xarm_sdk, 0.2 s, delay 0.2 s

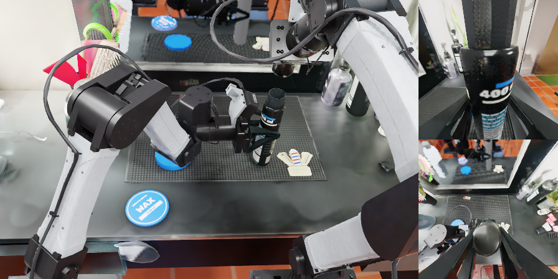R 314 -185 324, 70 1 -72, 0 -100 -1, 36. L 320 -191 122, 7 -100 -2, -100 -7 1, 51. Camera -253 4 699, 68 -7 -73, -5 -100 5
right.set_servo_cartesian([314.0, -185.5, 323.7, -179.0, -44.3, -0.7])
right.set_gripper_position(316)
left.set_servo_cartesian([320.1, -191.5, 122.2, 149.4, -88.8, -55.7])
left.set_gripper_position(440)

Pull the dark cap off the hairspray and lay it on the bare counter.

right.set_servo_cartesian([312.4, -185.0, 317.7, -179.6, -43.3, 0.8])
right.set_gripper_position(0)
left.set_servo_cartesian([319.4, -193.3, 129.2, 94.0, -89.7, -0.9])
left.set_gripper_position(74)
